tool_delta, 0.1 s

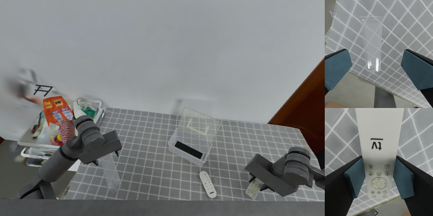R 418 724 203, 1 100 -1, 70 -1 -71, 40. L -244 658 292, -4 100 6, 88 1 47, 82. Base. Camera 790, 0 75 66, 100 0 0

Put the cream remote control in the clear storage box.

R493467475500500517489 L500500500500500500499
